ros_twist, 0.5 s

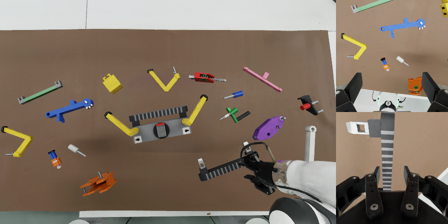R 319 -288 88, -10 22 -97, -93 -37 1, 48. L 517 453 342, -8 0 -100, 15 -99 -1, 88. Camera 462 0 748, 11 0 -99, 0 -100 0

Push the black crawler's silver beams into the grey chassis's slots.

right_twist: {linear: {x: -0.004, y: 0.004, z: -0.014}, angular: {x: -0.01, y: 0.00, z: -0.03}}
right_gripper: {position: 0.048}
left_twist: {linear: {x: 0.000, y: 0.000, z: 0.000}, angular: {x: 0.00, y: 0.00, z: 0.00}}
left_gripper: {position: 0.088}
